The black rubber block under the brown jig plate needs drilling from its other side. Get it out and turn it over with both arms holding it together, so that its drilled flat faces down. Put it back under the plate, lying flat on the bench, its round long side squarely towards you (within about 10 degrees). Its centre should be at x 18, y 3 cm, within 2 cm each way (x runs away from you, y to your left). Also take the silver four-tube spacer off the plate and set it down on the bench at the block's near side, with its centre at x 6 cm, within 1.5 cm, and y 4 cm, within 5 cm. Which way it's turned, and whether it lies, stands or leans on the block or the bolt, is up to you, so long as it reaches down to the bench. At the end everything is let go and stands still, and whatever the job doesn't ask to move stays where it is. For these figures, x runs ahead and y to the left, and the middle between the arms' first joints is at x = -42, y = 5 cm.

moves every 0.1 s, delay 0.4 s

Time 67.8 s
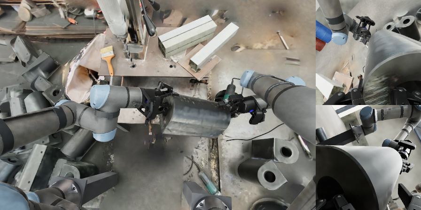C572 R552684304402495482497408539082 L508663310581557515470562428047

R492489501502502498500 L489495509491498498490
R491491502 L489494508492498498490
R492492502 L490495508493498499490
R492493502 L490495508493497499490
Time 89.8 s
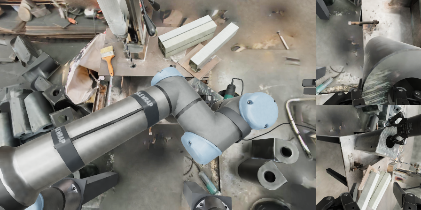C572 R602624305426562527437423507068 L527659291482596519507482598047

L483492515496498491490
L487493512497499493490
L489494511498499494490
L490495510498500494490
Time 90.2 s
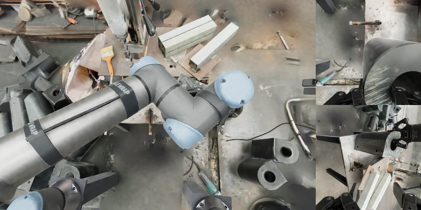C572 R602624305427562527437423507068 L522657296489599512501488599045

L490495510499500495490
L490496509499500495490
L491496509499500495490
L492496509499500495490
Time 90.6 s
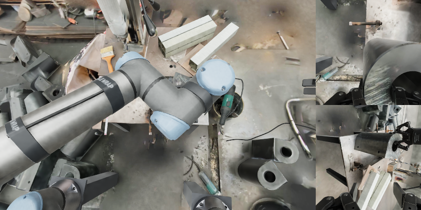C572 R602624305427562527437423507068 L518657298495600508499492600045

L492496509499501495490
L493496508499501496490
L494496508499501496490
L495496507500500496490
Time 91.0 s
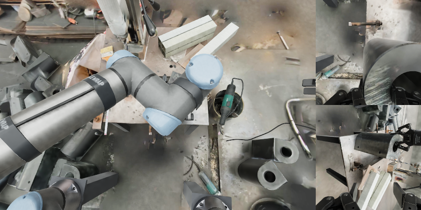C572 R602624305427562527437423507068 L516657300498600506499494600045

L496497506500500497490
L497497505
L498497505500500497490
L498497505
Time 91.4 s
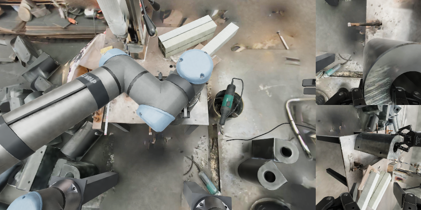C572 R602624305426562527437423507068 L513657301501600504499496600045

L498496505
L498496505
L498496505500501498490
L498496505
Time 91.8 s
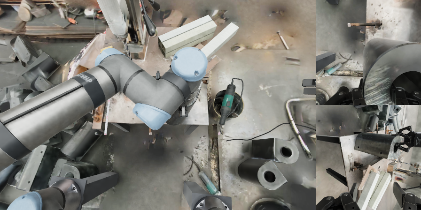C572 R602624305426562527437423507068 L512658302503600502499498600045

L498496505500501497490
L498496505
L498496505
L498496504
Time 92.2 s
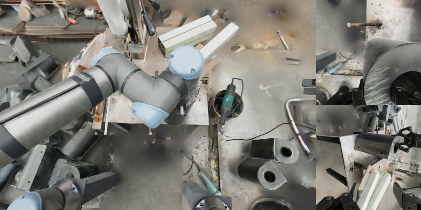C572 R602624305426562527437423507068 L511658302504600502499498600045

L497497505501500498490
L497497505
L497497505
L498497505
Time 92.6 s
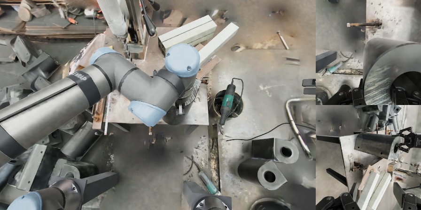C572 R602624305426562527437423507068 L511658303506600501500499600045

L498497505
L498497505
L500500500500500500490
hold
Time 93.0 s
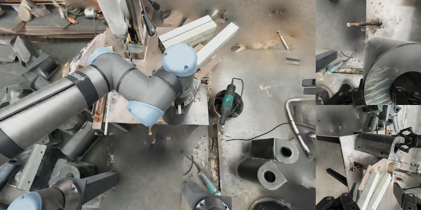C572 R602624305426562527437423507068 L510658303507600500500500600045

L500500499
hold
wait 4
L499500500501500500522
L499500499501500500522
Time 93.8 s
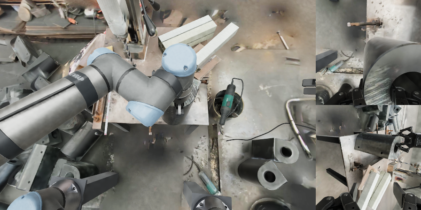C572 R602624305426562527437423507068 L510658303507600500500500600045

L499500498502500500522
L499500498502500499522
L498501497502500499515
L500500500500500500500
L500500500
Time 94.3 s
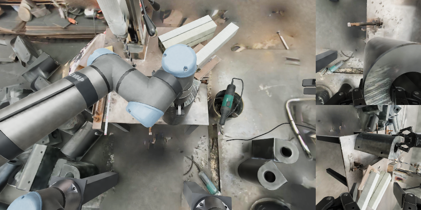C572 R602624305426562527437423507068 L510658302507600500500500600048

hold
hold
hold
hold
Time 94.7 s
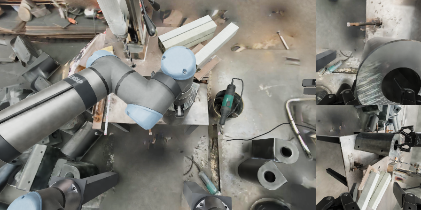C572 R602624305426562527437423507068 L510658302508600502500498600067

hold
hold
hold
hold
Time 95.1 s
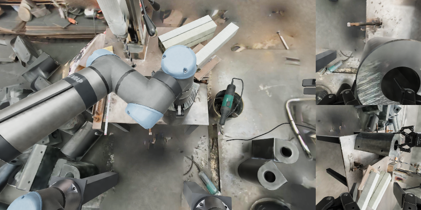C572 R602624305426562527437423507068 L510657302508600501500499600067

hold
hold
L500499498
L501498496
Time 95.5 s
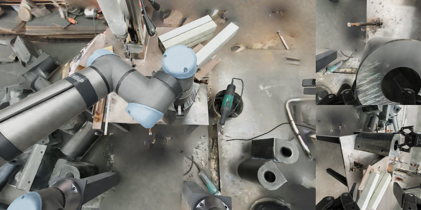C572 R602624305426562527437423507068 L510658302507600501500499600067

L501496492
L501493489
L501489490
L500486493
L499483495
L499481497
L493477499
L487475500
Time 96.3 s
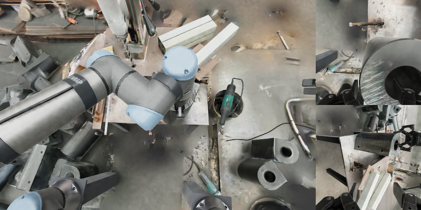C572 R602624305426562527437423507068 L510657301507600501500499600067

R491502498500496497500 L471470503498496497500
R481503496499493494500 L456466505495493494500
R461506493499485488500 L438477508483480484505
R445508490498478483500 L424488510473468475505
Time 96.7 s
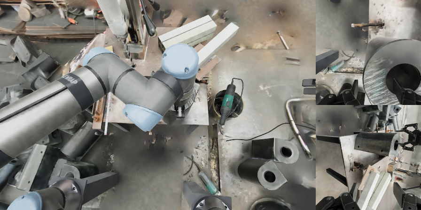C572 R602624305426562527437423507068 L510653299507600500500500600067

R421512485498468475500 L418501511464458468509
R403515482497460469500 L415510512459451463509
R389517479497454465500 L415514513456447460508
R382518478497451462500 L415517515455445459508
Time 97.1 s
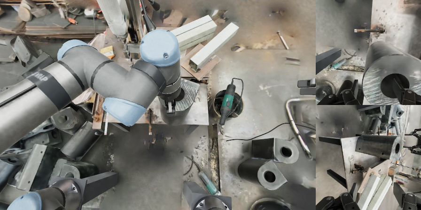C572 R598625304428566523433426503068 L500646301513599496493505600067

R379519478497449461500 L423515515459449461507
R378519478497448460500 L430514515463454465506
R377520481497448460500 L444510513470462471500
R377521484497449461500 L455508511476470477500
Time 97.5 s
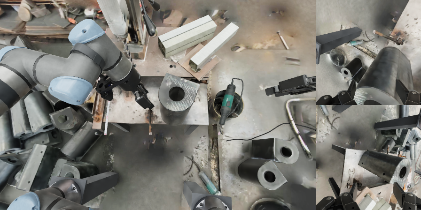C572 R576628300442581500420443482068 L480648303545586475464543583076

R378527494498451462500 L470506507484480485500
R380532503498452464500 L482504505490488491500
R392535513498458468500 L490502502495493495500
R404536520499464473500 L495501501497497498500
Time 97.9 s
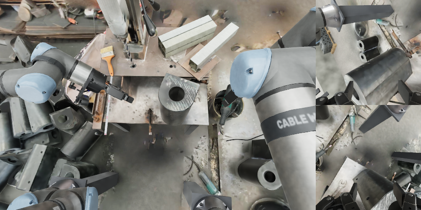C572 R546633296476595478421468448068 L462652307577559476456576547082

R424531521499472479500 L498501500
R440527519499479484500
R460518514499486489500
R475512509500492493500
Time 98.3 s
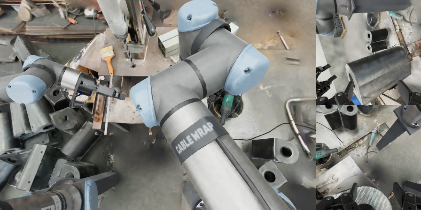C572 R518640296515595474440488421068 L457653308585549481459585533082

R487506505500496496500
R494503502
R497501501
hold
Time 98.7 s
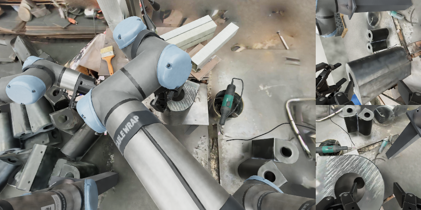C572 R502647300534591478456495410068 L456653308586548481459585532082

hold
hold
hold
hold
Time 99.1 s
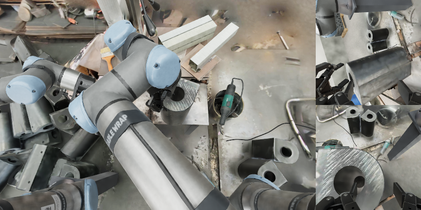C572 R500648301537591479458496409068 L456653308586548481459586532082

R501504500
R502508500499501500500
R504511499
R505515498498502499500
R506517498
R507518497
R508519497
R509520496
R510521496
R510521496
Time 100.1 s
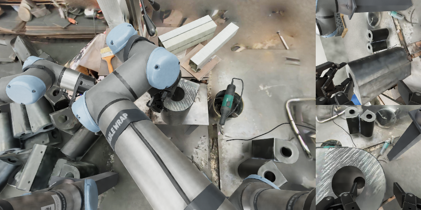C572 R501651301537590478457495410068 L456653308586548481459586532082

R509518497
R508516497
R506511498
R504508499
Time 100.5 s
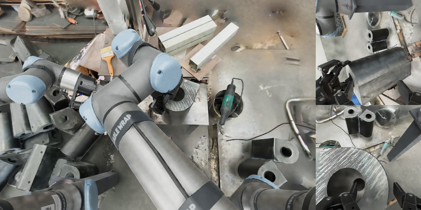C572 R502656300537590477456495410068 L456653308586548481459586532082

R503505499
R502503499
R501502499
hold
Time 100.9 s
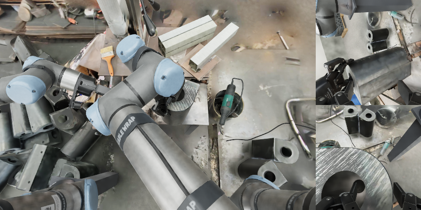C572 R504659300537590477456495410068 L456653308586548481459586532082

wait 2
R501500500500500501460
R501500500500500501460
R500500500500500501460
hold
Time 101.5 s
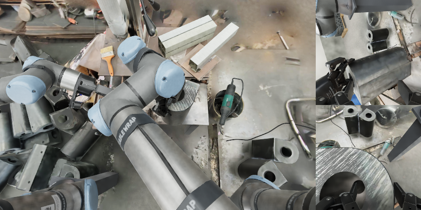C572 R505660300537590477456495410068 L456653308586548481459586532082

R500499500501500500460
R500499500501500500460
R500499500501500500460
R500499500500500500460
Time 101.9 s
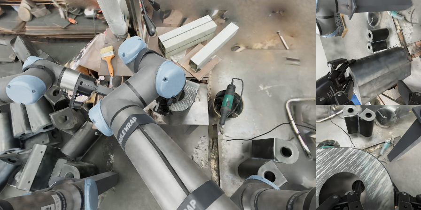C572 R505661300537590477456495410052 L456653308586548481459586532082

hold
hold
hold
hold
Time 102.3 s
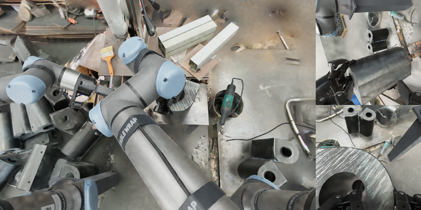C572 R505661300537590477457495410049 L456653308586548481459586532082

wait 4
R505498498501500502490
R511496495502500504490
R511496495502500504490
R514496494503500506490
R517496493504500507490
R519496492504500508490
R519497492504500508490
R520497492504500508490
R520498491504500509490
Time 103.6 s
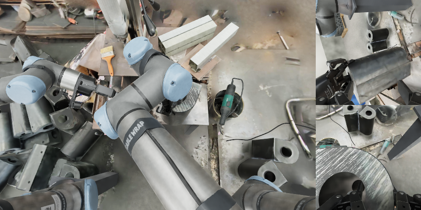C572 R507660299534592478457494410049 L456653308586548481459586532082

R521498491505500509490
R522498491505500509490
R522498491505500509490
R518498492504500507490
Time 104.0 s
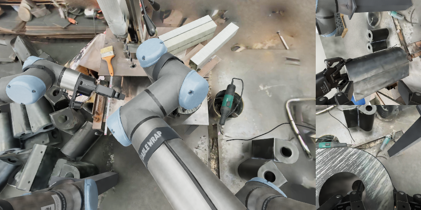C572 R511659297528594481457494410049 L456653308586548481459586532082

R518499492504500507490
R519499492504500508490
R520500491504500508490
R521500491504500509490
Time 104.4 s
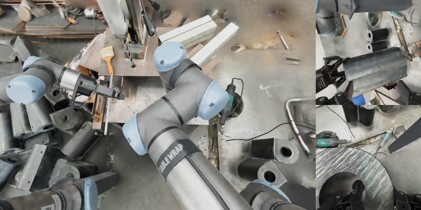C572 R516659294520597484458494410049 L456653308586548481459586532082

R521501491504500509490
R517501493504500508490
R518502492504500508490
R518502492504501508490
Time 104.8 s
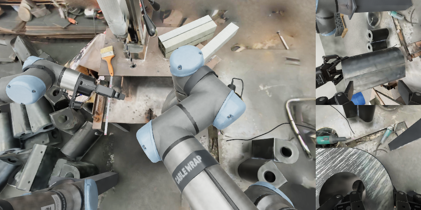C572 R521659292514598487458494409049 L456653308586548481459586532082

R519503492504500509490
R520503491504500509490
R521503491504500509490
R517502493504500507490
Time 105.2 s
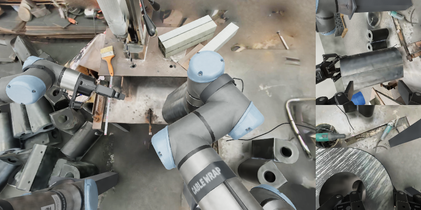C572 R525659290507599490458494409049 L456653308586548481459586532082

R517503493504500507490
R517504492504500508490
R519504492504500508490
R520505491505500509490
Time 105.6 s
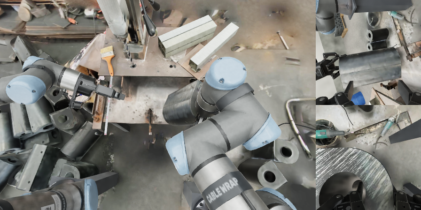C572 R530659288500600493459493409049 L456653308586548481459586532082

R521506491505501509490
R517505493504501508490
R517506493504500508490
R517506493504500508490
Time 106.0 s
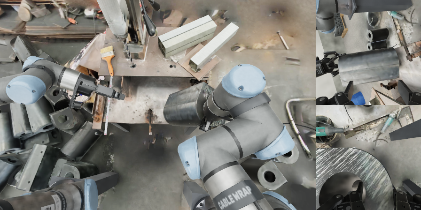C572 R534660286494600495459493409049 L456653308586548481459586532082

R518507493504500508490
R519508492505500509490
R519508492505500509490
R516506493504500507490
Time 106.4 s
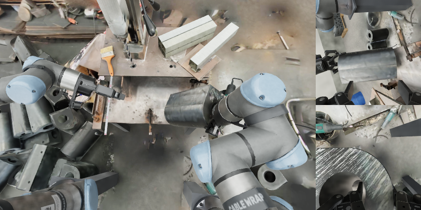C572 R539662284487599498459493409049 L456653308586548481459586532082

R516506494504500507490
R516507493504500508490
R517508493505501508490
R518509493505501509490
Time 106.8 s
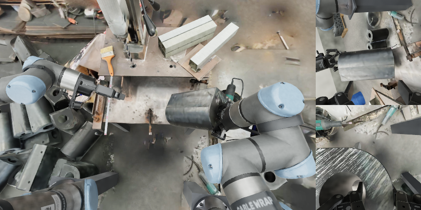C572 R543663282481598501460493409049 L456653308586548481459586532082

R518510493505501509490
R515509494504500508490
R515510494504500508490
R515510494504500508490
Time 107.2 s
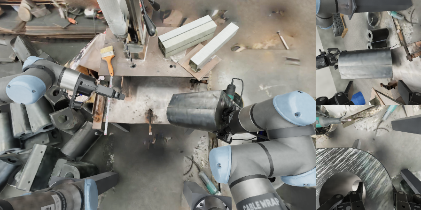C572 R547665281475597504460493409048 L456653308586548481459586532082

R516511493505500508490
R516512493505500509490
R517512493505500509490
R514510494504500507490
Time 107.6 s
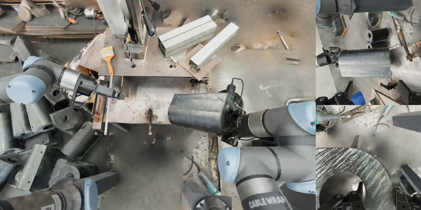C572 R551668279467594507460493409048 L456653308586548481459586532082

R513510494504501507490
R513511494504501508490
R514512494505501508490
R516514493505501509490
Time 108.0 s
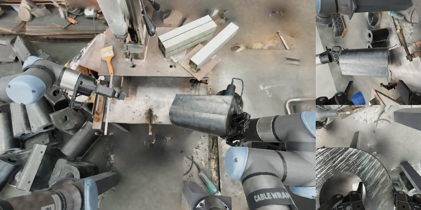C572 R555671277460591510461493408048 L456653308586548481459586532082

R516515493505500509490
R513512495504500507490
R513512495504500507490
R512513495504500507490
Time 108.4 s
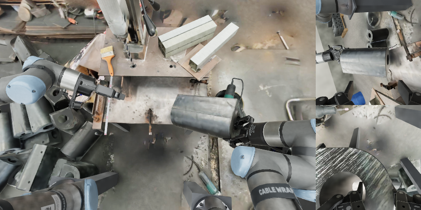C572 R558673275454588513460493408048 L456653308586548481459586532082

R513514494505501508490
R514516494505501509490
R514516493505501509490
R512513495504500507490
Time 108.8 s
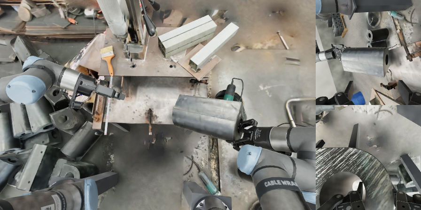C572 R562677273449584516461493408048 L456653308586548481459586532082

R511513495504500507490
R511514495504500507490
R512516495505501508490
R512518495505501509490
